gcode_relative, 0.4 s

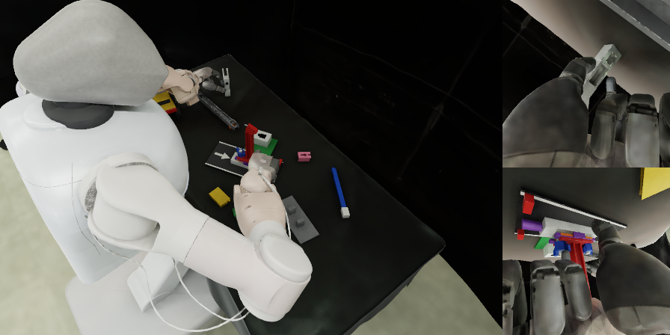R 386 -65 67, 16 38 -91, -92 -28 -28, 58, tips -54 -63 201, -50 -132 201, -22 -78 97, -3 -80 91, 16 -85 80. L 563 375 42, 62 -30 -72, 42 91 -2, 32, tips -44 77 196, -43 117 196, -25 78 97, -3 80 93, 15 86 83. Camera -18 -594 950, 36 49 -79, 80 -61 -1

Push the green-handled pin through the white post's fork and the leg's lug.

T1 G91 G1 X0.0 Y0.0 Z0.0 A0.0 B0.0 C0.0 S60.2
T2 G91 G1 X-7.7 Y3.2 Z2.6 A0.0 B0.0 C0.0 S33.8
